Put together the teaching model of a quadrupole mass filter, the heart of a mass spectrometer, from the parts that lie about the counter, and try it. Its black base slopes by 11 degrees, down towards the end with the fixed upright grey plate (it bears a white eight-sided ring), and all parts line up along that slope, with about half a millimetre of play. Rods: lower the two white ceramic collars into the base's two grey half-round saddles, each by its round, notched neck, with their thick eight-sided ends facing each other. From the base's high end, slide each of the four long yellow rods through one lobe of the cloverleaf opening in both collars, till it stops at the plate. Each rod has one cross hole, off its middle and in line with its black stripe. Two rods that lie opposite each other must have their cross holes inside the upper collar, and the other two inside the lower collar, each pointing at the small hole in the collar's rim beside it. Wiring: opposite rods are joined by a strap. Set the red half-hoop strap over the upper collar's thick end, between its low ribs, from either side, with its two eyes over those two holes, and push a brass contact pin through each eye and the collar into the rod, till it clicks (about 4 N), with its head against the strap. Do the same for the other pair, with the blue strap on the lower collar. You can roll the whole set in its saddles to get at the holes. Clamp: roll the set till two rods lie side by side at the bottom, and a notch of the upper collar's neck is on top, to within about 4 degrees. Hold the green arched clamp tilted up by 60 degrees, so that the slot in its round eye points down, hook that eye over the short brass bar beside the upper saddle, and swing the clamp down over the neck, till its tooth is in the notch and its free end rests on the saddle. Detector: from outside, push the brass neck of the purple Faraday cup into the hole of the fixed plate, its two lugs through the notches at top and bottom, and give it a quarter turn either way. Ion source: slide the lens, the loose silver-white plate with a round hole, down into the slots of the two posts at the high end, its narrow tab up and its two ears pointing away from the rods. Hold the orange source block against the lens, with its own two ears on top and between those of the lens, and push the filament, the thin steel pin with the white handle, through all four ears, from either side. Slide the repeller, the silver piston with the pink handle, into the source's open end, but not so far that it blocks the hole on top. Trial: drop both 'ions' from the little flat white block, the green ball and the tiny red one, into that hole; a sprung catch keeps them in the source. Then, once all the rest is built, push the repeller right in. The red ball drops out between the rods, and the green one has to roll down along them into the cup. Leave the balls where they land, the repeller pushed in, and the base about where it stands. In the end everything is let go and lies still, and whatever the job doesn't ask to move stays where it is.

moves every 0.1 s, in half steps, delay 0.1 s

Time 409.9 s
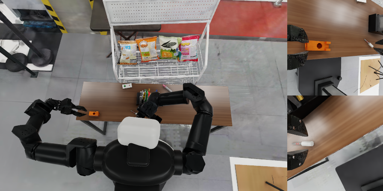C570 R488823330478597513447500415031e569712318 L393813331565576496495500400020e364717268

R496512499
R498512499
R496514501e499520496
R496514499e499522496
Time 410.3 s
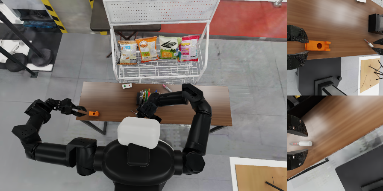C570 R488825330478597513447500415031e568714318 L393813331565576496495500400020e364717268

R496508499498500500468
R500502500500500500468
R498500500500500500477
R498500499500500500488
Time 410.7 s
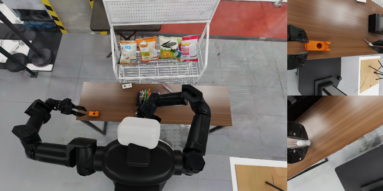C570 R488826330479597513447500415012e568716317 L393813331565576496495500400020e364717268

R497500497500500500488
R497500497500500500488
R497500497
hold
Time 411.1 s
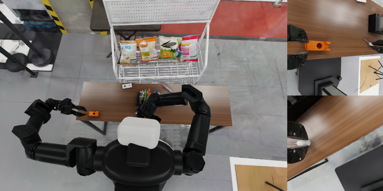C570 R488826330479597513447500415012e568716317 L393813331565576496495500400020e364717268

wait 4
R500476500499506504490 L511514501500500500528
R500454500498512507490 L520528505498502500528
R499448504497524511490 L517522504498502500521
R497454503498532515490 L505508505500500500508
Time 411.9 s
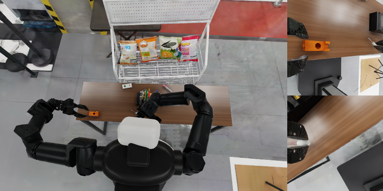C570 R488821330477596513440497420012e572715316 L395817331565576495494499400043e365719269

R500462500496534516490 L495500503
R499466494494532516490 L495500503
R498466499494534516490 L497500503
R500468498494534516490
